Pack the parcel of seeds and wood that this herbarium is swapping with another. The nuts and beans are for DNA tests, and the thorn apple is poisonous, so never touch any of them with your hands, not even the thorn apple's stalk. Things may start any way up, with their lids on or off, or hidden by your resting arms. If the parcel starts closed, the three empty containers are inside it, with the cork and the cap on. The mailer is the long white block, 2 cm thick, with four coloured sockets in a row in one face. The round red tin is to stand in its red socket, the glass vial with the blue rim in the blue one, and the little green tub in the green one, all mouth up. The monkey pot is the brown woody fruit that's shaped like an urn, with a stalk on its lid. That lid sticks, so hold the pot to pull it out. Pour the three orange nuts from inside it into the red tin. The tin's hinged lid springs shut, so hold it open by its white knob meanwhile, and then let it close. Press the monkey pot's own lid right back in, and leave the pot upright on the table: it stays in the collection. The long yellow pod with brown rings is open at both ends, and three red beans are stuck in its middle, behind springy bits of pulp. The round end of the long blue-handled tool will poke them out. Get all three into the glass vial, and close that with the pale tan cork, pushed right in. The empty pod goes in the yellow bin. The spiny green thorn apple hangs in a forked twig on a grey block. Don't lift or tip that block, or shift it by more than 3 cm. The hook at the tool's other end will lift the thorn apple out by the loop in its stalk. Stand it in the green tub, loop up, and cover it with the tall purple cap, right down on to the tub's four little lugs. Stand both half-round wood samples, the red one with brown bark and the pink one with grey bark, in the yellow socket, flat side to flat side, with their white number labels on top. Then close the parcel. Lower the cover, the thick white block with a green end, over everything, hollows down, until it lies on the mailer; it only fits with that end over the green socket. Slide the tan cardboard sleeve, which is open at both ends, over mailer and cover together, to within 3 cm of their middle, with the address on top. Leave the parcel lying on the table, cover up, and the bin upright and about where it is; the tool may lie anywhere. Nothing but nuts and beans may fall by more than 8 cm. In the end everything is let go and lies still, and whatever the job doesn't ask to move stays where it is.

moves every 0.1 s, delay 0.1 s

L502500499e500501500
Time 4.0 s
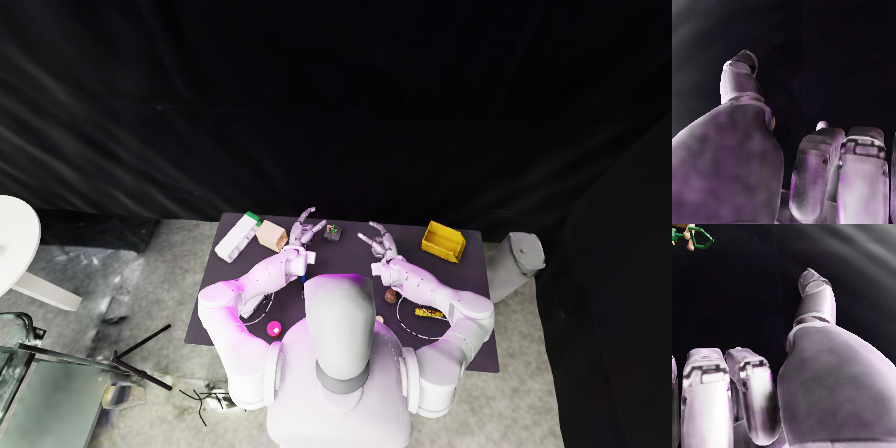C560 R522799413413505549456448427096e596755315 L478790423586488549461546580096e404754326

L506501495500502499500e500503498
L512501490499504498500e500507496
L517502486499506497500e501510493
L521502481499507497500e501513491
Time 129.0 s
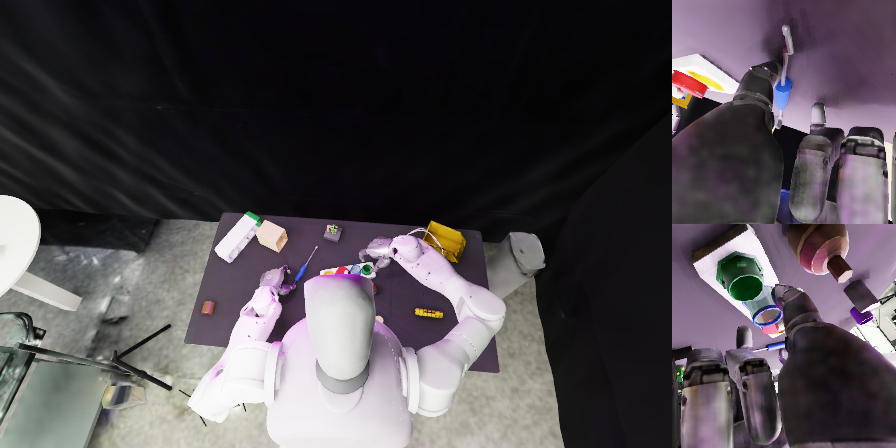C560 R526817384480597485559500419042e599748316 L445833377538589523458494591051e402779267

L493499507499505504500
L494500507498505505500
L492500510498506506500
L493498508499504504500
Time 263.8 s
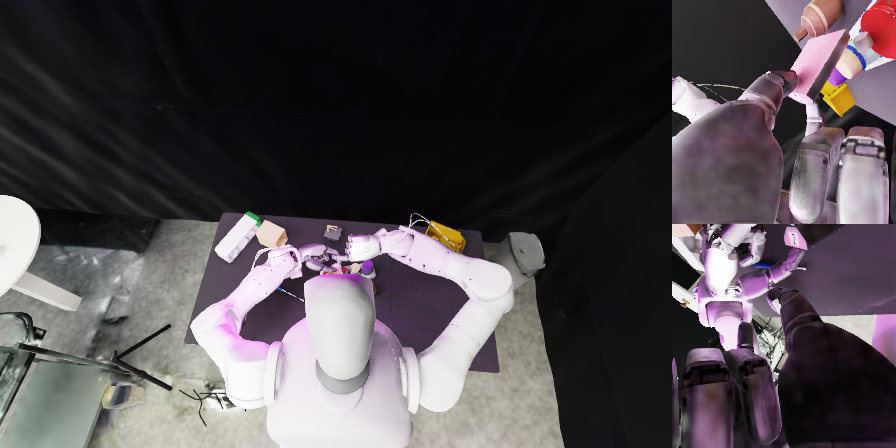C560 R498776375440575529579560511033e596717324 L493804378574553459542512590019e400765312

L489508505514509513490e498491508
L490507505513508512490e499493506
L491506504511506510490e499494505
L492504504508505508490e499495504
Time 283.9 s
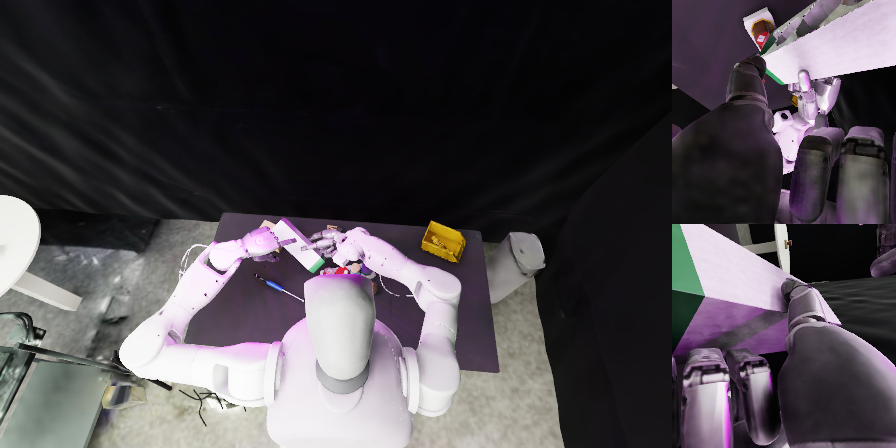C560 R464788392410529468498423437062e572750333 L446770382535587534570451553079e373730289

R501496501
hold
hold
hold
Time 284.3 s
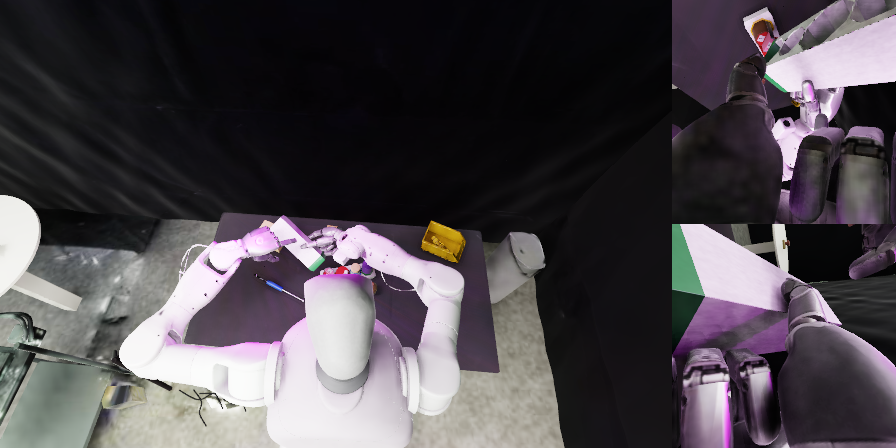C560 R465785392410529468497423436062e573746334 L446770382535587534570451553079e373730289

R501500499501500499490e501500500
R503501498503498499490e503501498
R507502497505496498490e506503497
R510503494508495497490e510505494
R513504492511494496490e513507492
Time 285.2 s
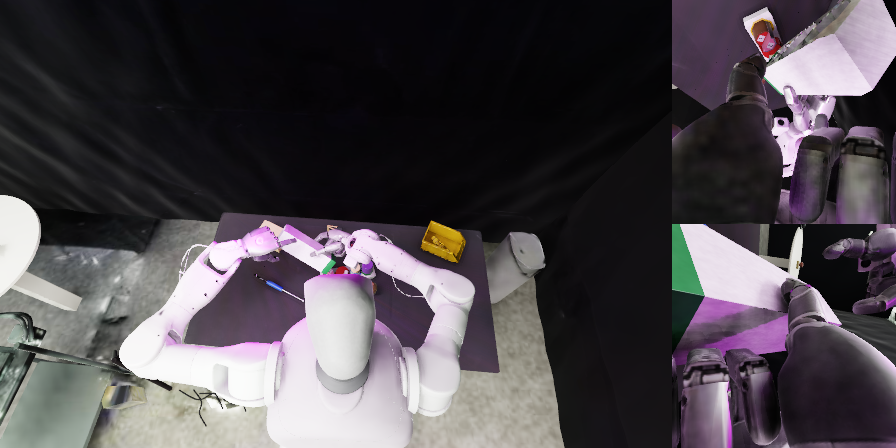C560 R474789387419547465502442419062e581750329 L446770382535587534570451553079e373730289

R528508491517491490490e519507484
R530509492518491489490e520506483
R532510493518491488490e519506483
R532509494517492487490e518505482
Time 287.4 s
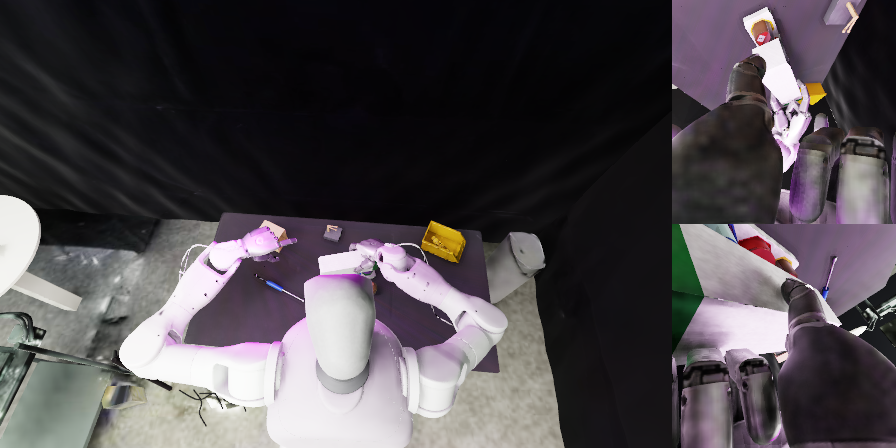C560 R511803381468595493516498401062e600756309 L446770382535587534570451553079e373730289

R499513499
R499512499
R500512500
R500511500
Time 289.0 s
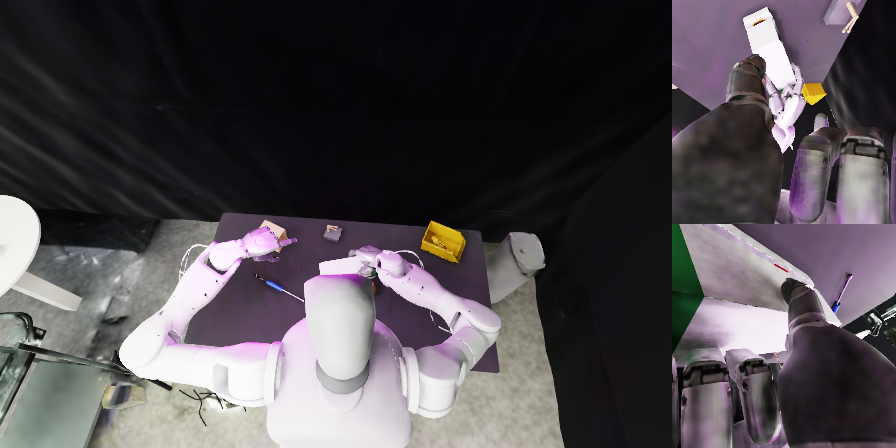C560 R511816381468595493516498401062e598760309 L446770382535587534570451553079e373730289

R499504500
R500503500
R500504499
R499504500
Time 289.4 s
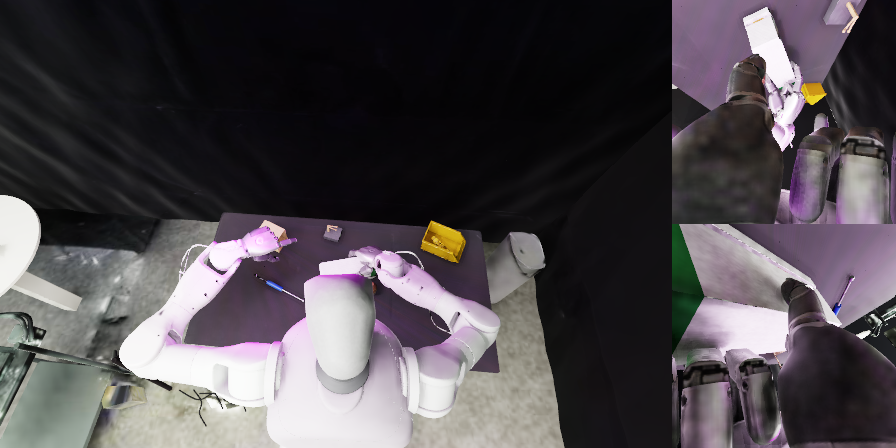C560 R511818381468595493516498401062e598760309 L446770382535587534570451553079e373730289

R499504500
R499504500
R500503499
hold
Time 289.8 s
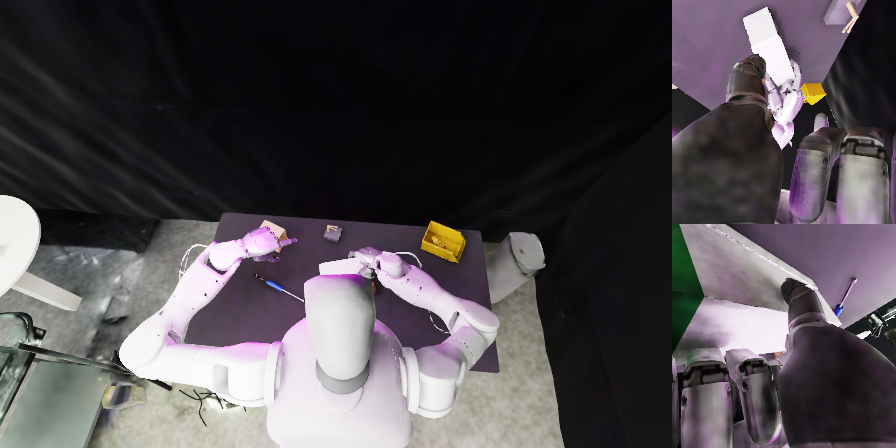C560 R511819381468594493516498401062e597761309 L446770382535587534570451553079e373730289

hold
hold
hold
R500501500500500500535
R500500500500500500535
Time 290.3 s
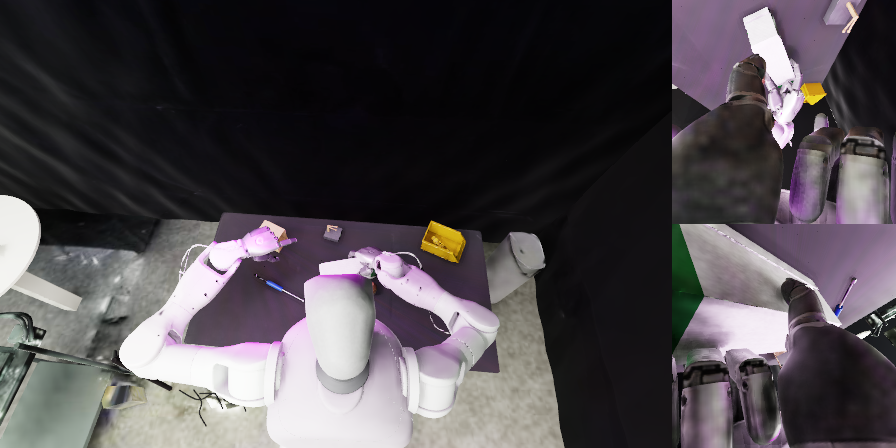C560 R511819381468594493516499401066e597761309 L446770382535587534570451553079e373730289

R500500500499500500521
R500499500
R499476500500499501500
R499453501500499502500
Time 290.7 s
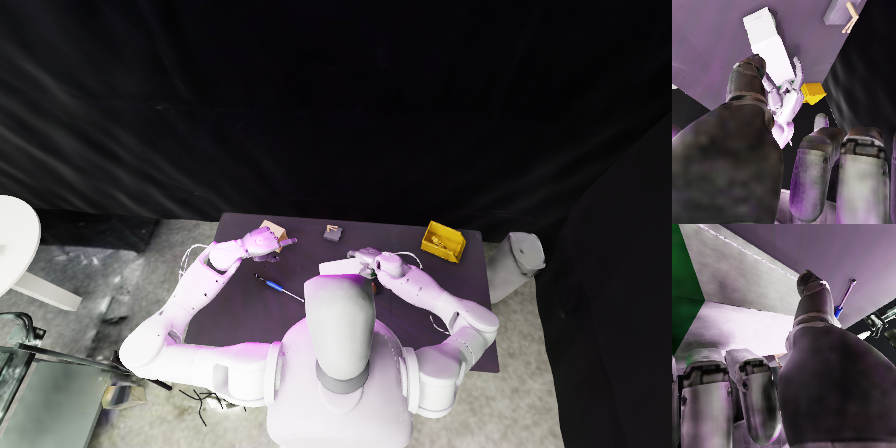C560 R511818381468594492517498401090e598760309 L446770382535587534570451553079e373730289

R501444502500498505500
R501445501500495508500
R502469501500497505500
R501493500
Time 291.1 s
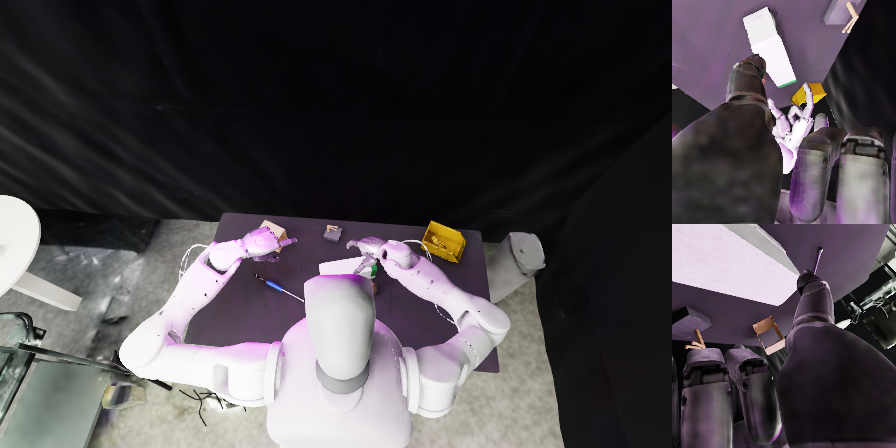C560 R511797381461592491521499402090e602755309 L446770382535587534570451553079e373730289

hold
hold
hold
L500500500500500500515
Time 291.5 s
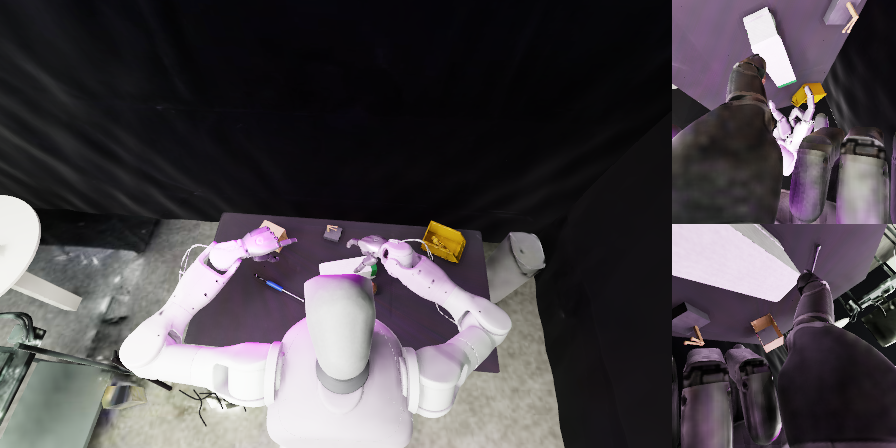C560 R511796381461591491521499402090e602754309 L446770382535587534570451553079e373730289

L500500500500500500515
L500500500500500500508
hold
hold
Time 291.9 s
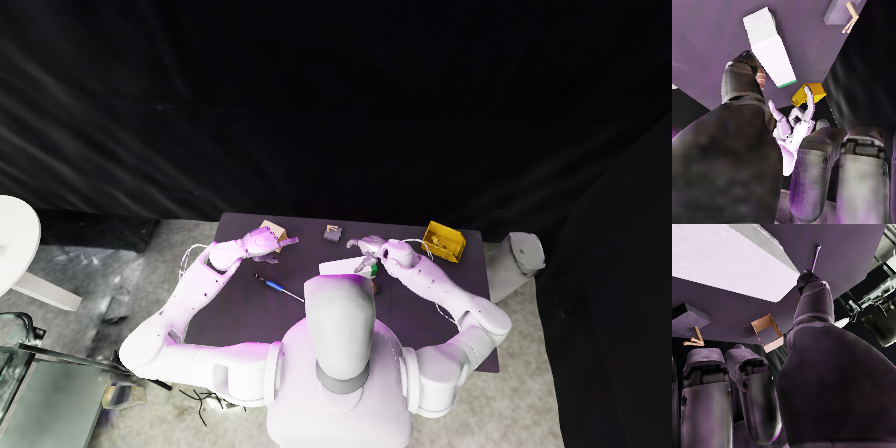C560 R511796381461591491521499402090e602754309 L446770382535587534570451553093e373730289

hold
L499502503e501502502
L496510510497497500500e502506506
L492520518495493500500e505510512
L490529526493491501500e507513518
L490537530491491503500e510514525
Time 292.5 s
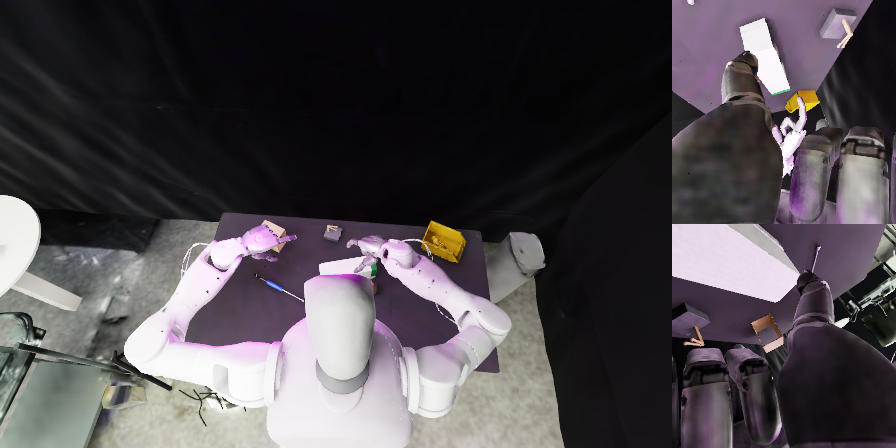C560 R511796381461591491521499402090e602754309 L443776388532589531566455560093e374733293

L491541533490490505500e514513530
L491544534490490508500e517509534
L490544535491491511500e519504537
L486538535493491514500e521499538
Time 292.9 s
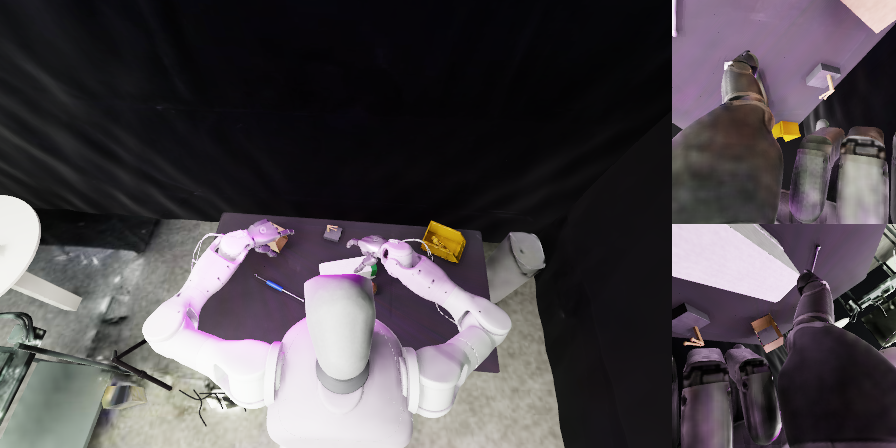C560 R511796381461591491521499402090e602754309 L438795401519596521559471575093e380737306

L482530534494492516500e522494536
L478519534496493517500e523490533
L476509533499494518500e521487529
L476500529501494516500e518487523
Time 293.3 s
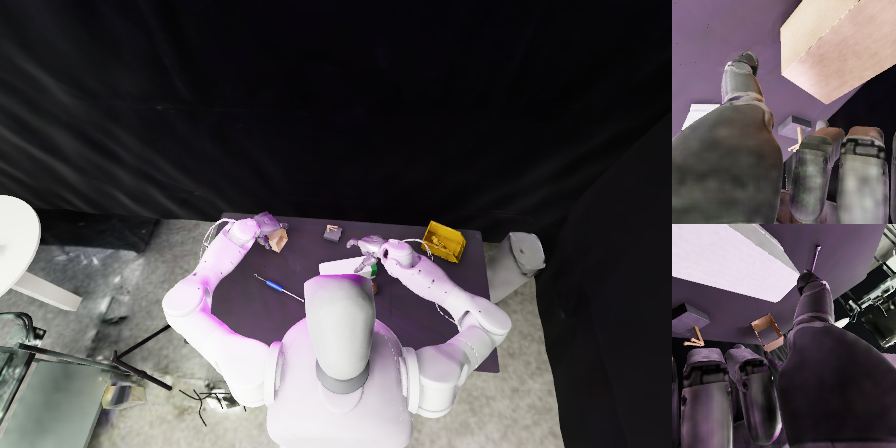C560 R511796381461591491521499402090e602754309 L428807415493599514554492584093e389735320

L480495523501495512500e514489516
L487496514501498508500e509493510
L496498505501500503500e503497504
hold
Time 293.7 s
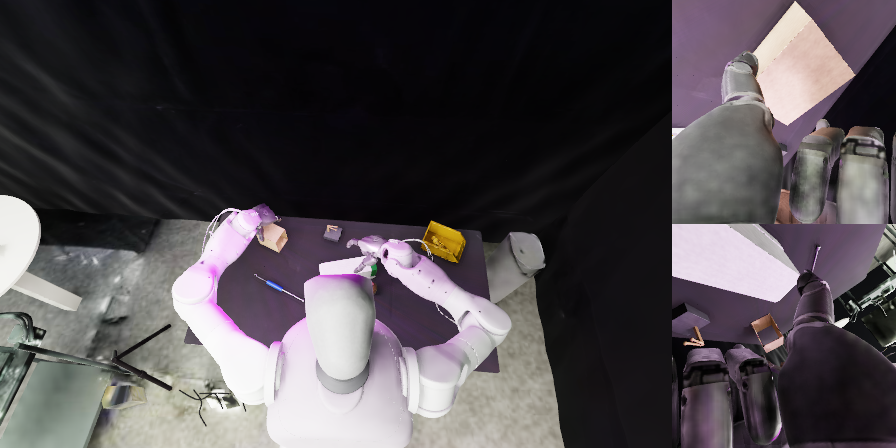C560 R511796381461591491521499402090e602754309 L421806423478596514550499587093e394731327

hold
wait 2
L500509501e504505502
L499528501500499500500e509515505
L499534500e511517505
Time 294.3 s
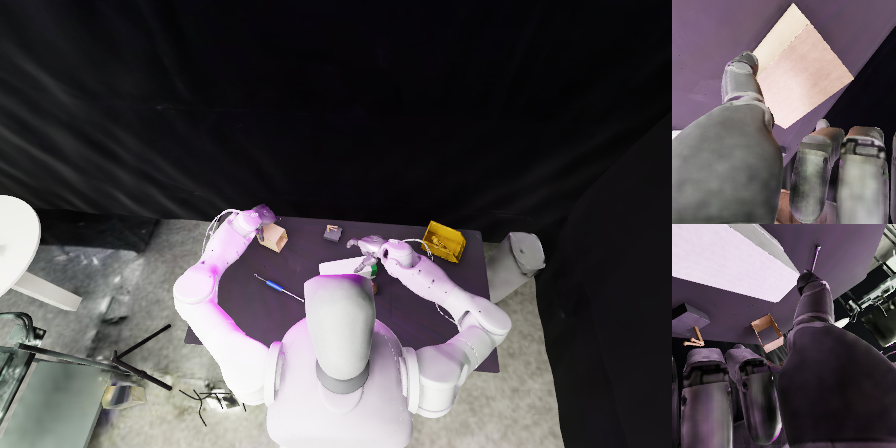C560 R511796381461591491521499402090e602754309 L420810424478596514549499587093e394732327

L500518499e506509503
L501504500
hold
hold
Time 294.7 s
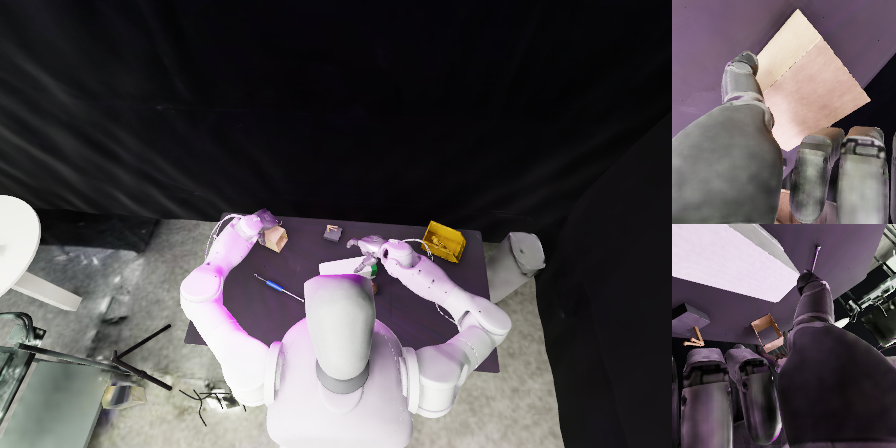C560 R511796381461591491521499402090e603754308 L420816423478596514549499587093e397736328

hold
R515500502e506499492
R549501502e518497475
R575501500e525494462
R564501496e520492468
R529500497e509495486
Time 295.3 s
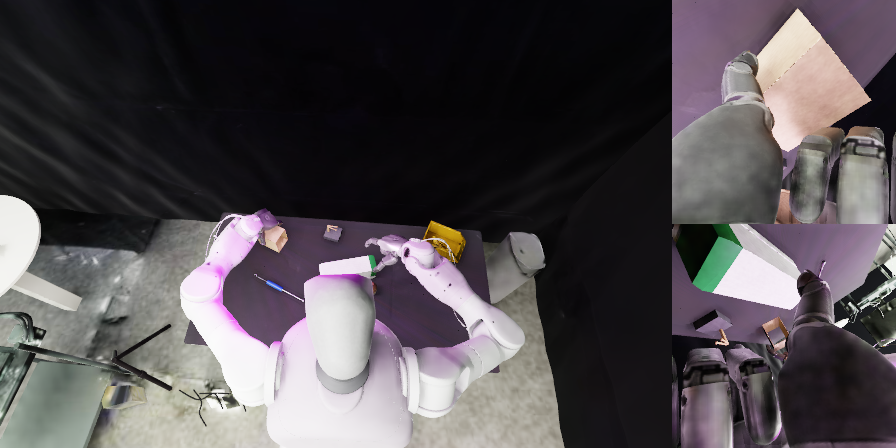C560 R535796381460591491521499402090e609753299 L420816423478596514549499587093e397736328

R506500499
hold
hold
hold
L500500500500500500461
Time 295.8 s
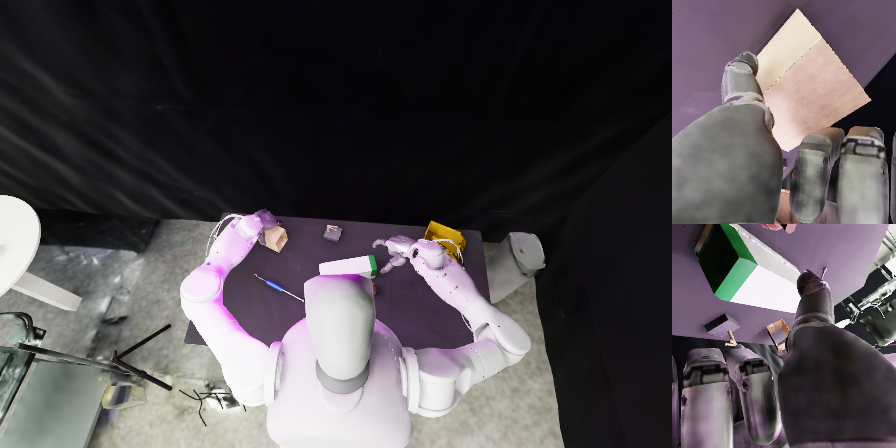C560 R536796381461591490521499402090e611752296 L420816423478596514549499587093e397736328

L500500500500500500461
L500500500500500500485
L500500500500500500490
L500500500500500500490
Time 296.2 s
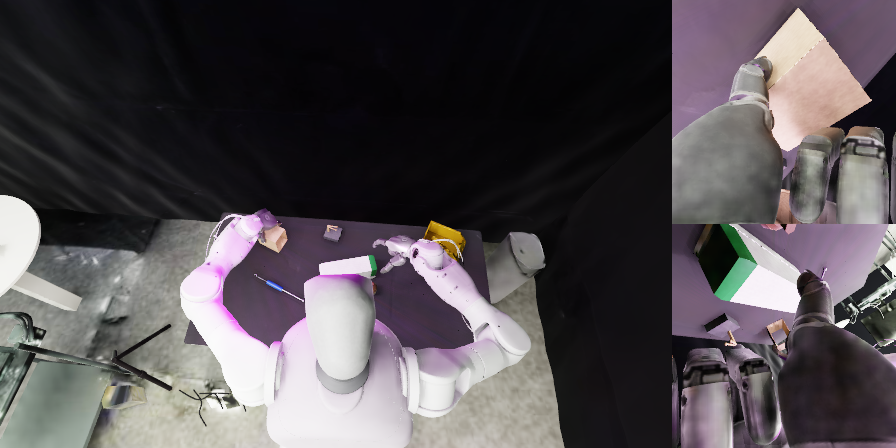C560 R536796381461591490521499402090e611752296 L420816423478596514549499587070e397736328

L500500500500500500490
L500489500
L500478500
L499484500
L499495500
hold
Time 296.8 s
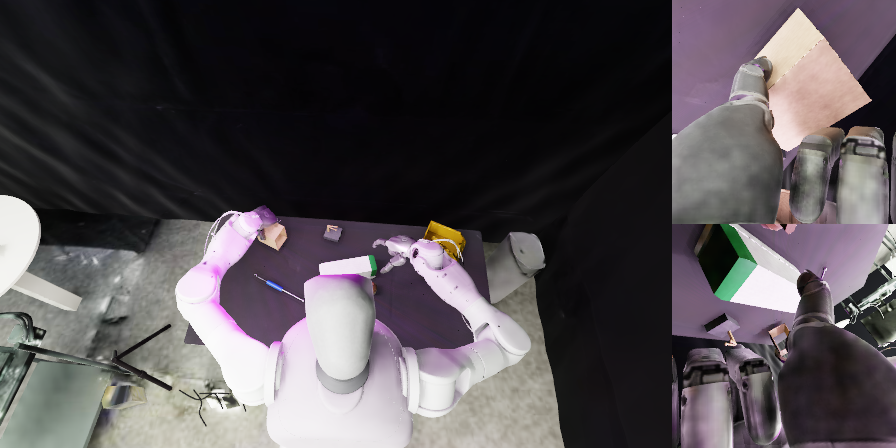C560 R536796381461591490521499402090e611752296 L421811424478596514549499587070e395734327

hold
L511499499499500495490e500502500
L539492498500499481490e499509497
L564480498501498466490e498516494
L567468499501497460490e498519492
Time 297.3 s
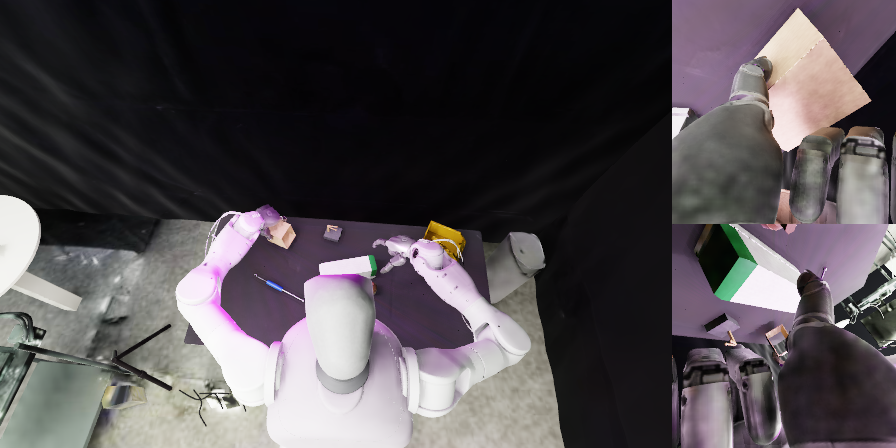C560 R536796381461591490521499402090e611752296 L436806423505599515545485588070e395737326

L553463500502496464490e497517492
L530472500502497476490e497511493
L509489500501499491490e499505497
L501498500
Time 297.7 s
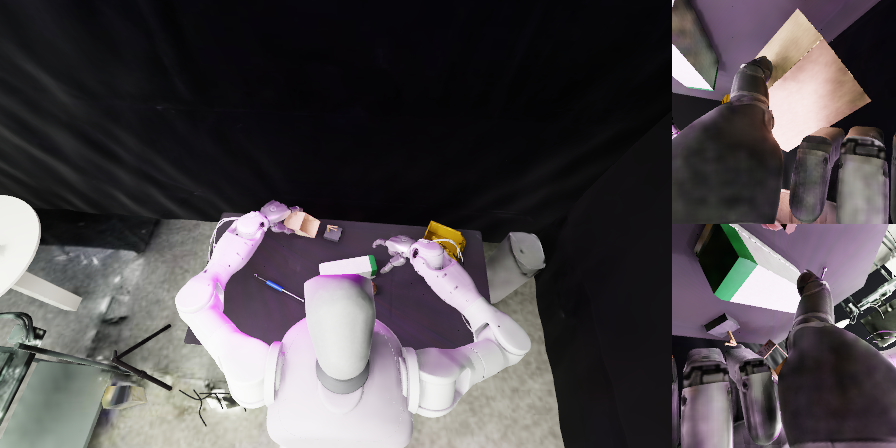C560 R536796381461591490521499402090e611752296 L451795424538591518534468589070e394742324

hold
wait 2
L507501496499501497490e501503499
L526505486497502490490e502510498
L549508472494504480490e504519495
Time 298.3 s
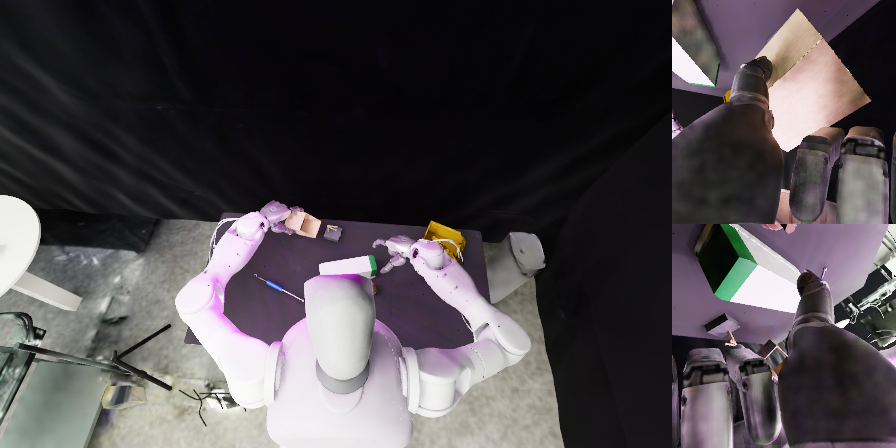C560 R536796381461591490521499402090e611752296 L453795422543589517533467589070e394744323

L564506460492505472490e506527491
L570500451490504466490e506533486
L566493448487501462490e507536480
L555485450485497460490e507538475
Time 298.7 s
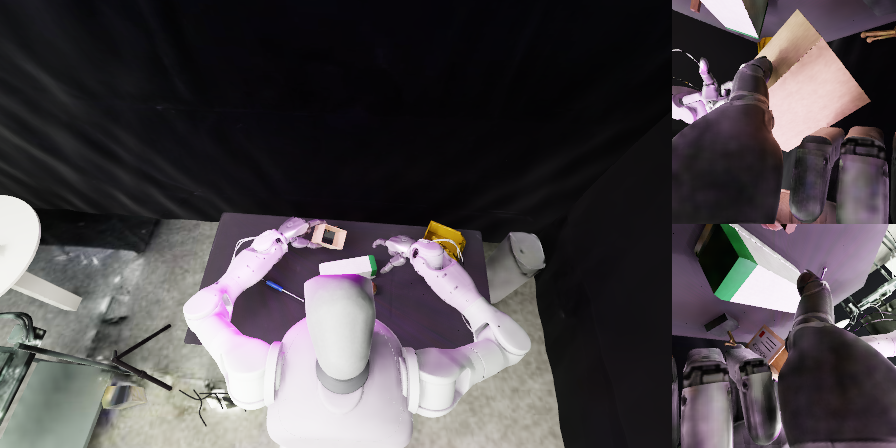C560 R536796381461591490521499402090e611752296 L484795402582557503520467592070e397757317

L541481456483493461490e507536471
L525480464482491464490e507532469
L512483473483490468490e506527469
L503487481485490473490e506522472
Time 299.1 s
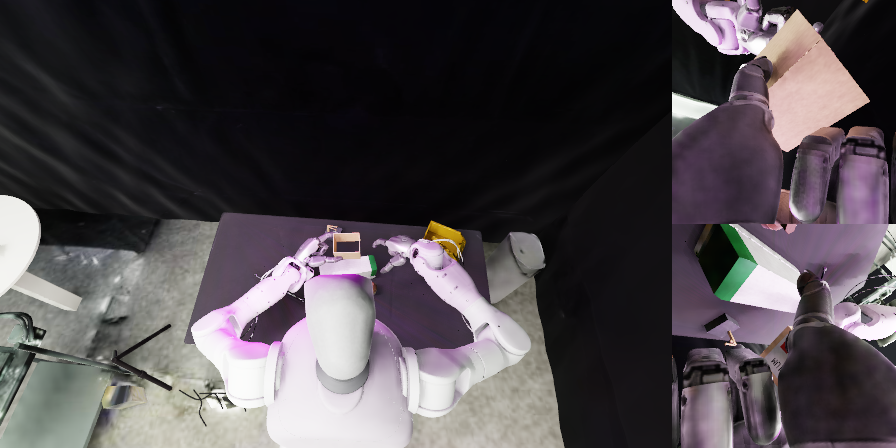C560 R536796381461591490521499402090e611752296 L496787388599512505497483599070e400769307

L498492488488492481490e504515478
L497496494493495489490e502508486
L499499498497498496490e501503495
hold
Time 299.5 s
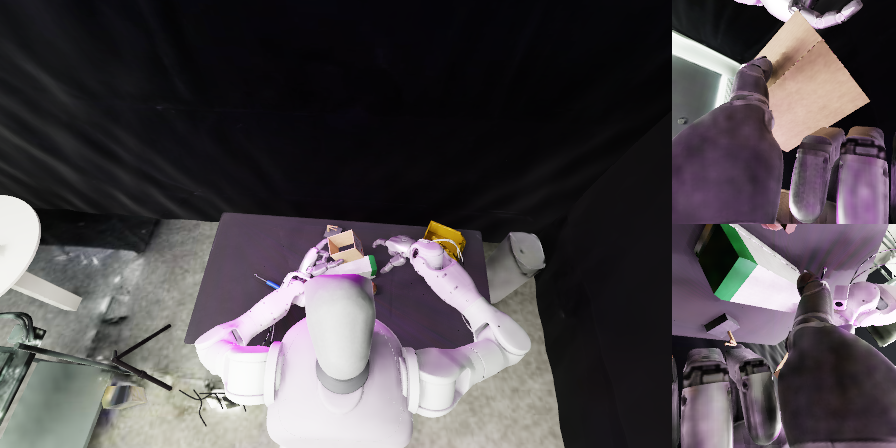C560 R536796381461591490521499402090e611752296 L496784384598489515485499599070e401775299

hold
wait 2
R496499502499500503500e497504502
R486495505496499513500e491514504
R475489507493498525500e483527505
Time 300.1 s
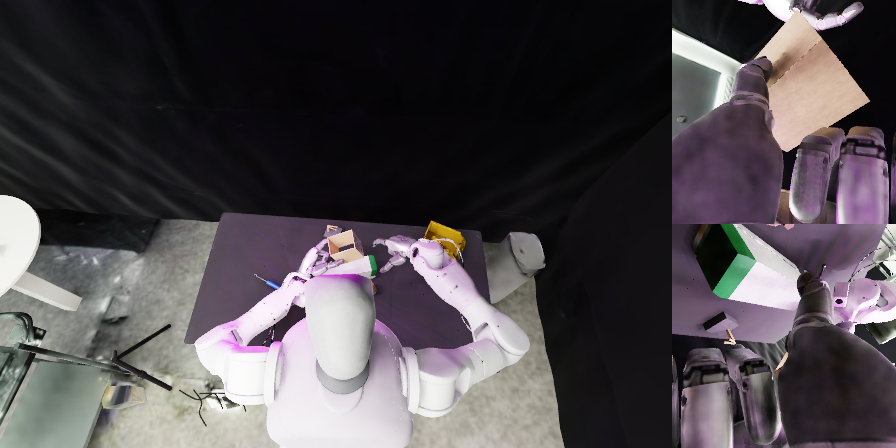C560 R535795382456589489521499402090e609754297 L496784384598489515485500599070e401775299

R473483509492498535500e475537503
R480480510492501541500e469542499
R493482509492504544500e467542493
R506488507494506542500e467537489
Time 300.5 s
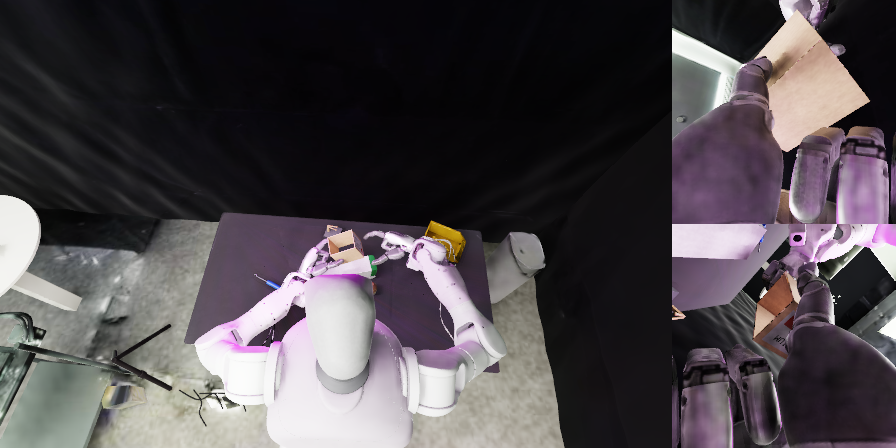C560 R527787386417552481522499402090e599768297 L496784384598489515485500599070e401775299

R514494505495507534500e472529489
R512499502497505521500e482517492
R505500500499502508500e493506497
hold
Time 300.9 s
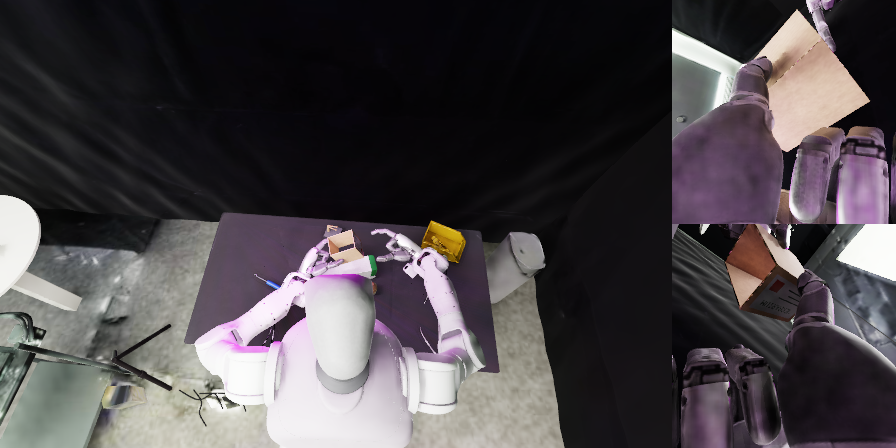C560 R531785388402514486514501401090e589779293 L496784384598489515485500599070e401775299

hold
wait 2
R479503499e493505500
R442506495499499499500e480513499
R436504492e477515498
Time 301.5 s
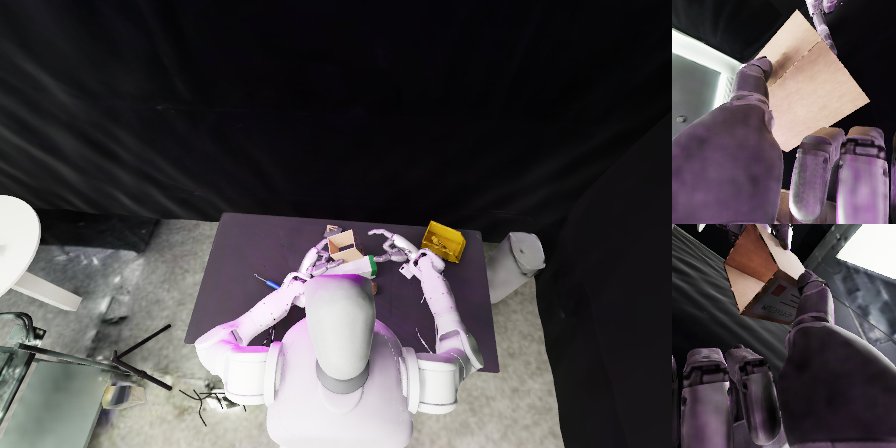C560 R524786387402513486514500401090e587780293 L496784384598489515485500599070e401775299

R468500495e488507499
R494500499
hold
hold
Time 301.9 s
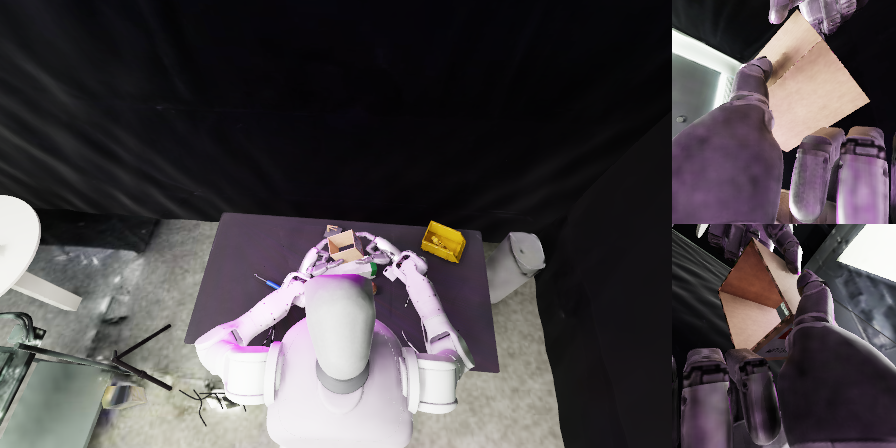C560 R512786385402514485515500401090e582783293 L496784384598489515485500599070e401775299

hold
R500500500500500500464
R500500500500500500464
R500500500500500500485
R500500500500501500491
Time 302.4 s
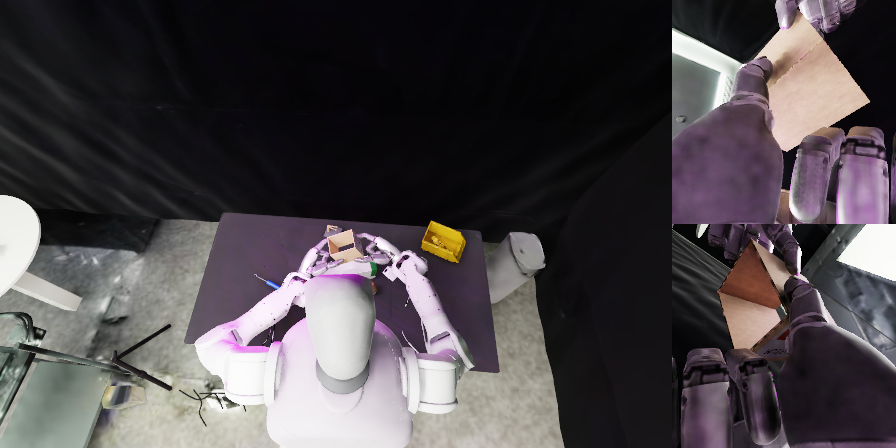C560 R512786385402513485515500401068e582783293 L496784384598489516484500599070e401775299

R500500500500501500491
R500500501500500500491
hold
hold
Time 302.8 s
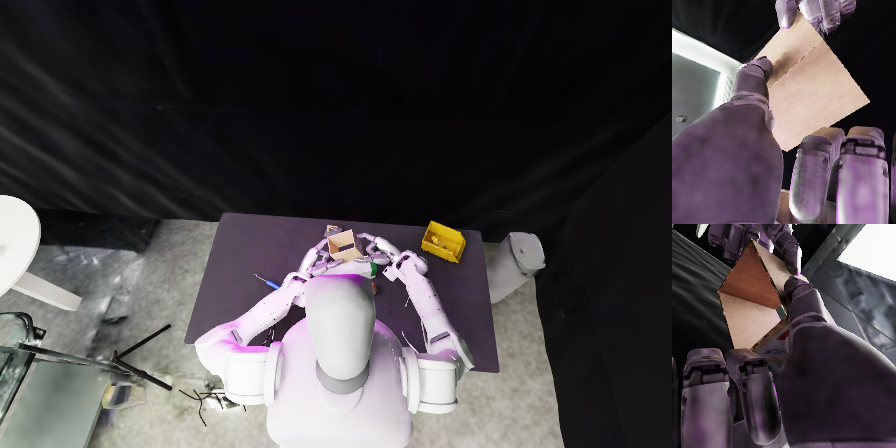C560 R512786385402513485515500401068e582783293 L496784384598489516484500599070e401775299

hold
hold
L500500500500500500521
L500500500500500500521
L500500500500500500512
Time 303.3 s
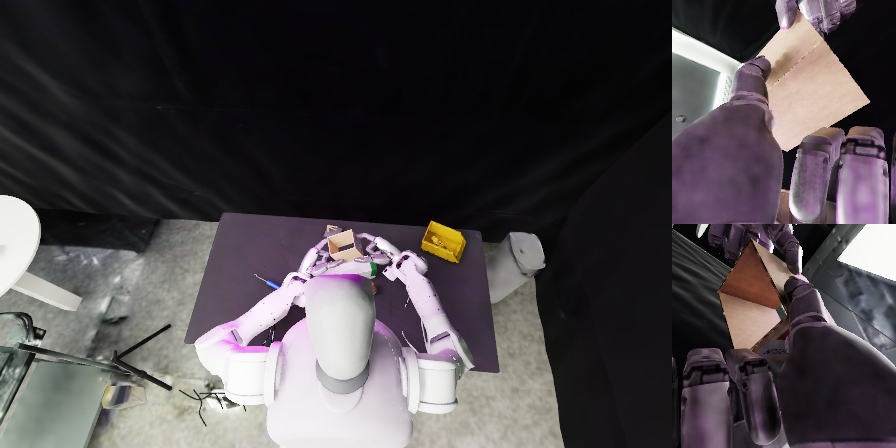C560 R512786385402513485515500401068e582783293 L496784384598488516484500599077e401775299

hold
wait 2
L489502499e494497496
L469504496e483491489
L465504496e480489488
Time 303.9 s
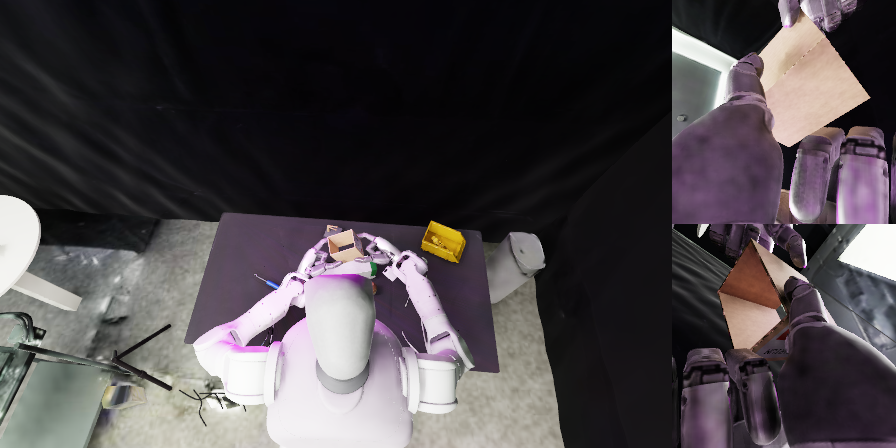C560 R512786385402514485515500401068e582783293 L493785383598488515485500599083e400774298

L482503498e490494494
L496501499
hold
hold
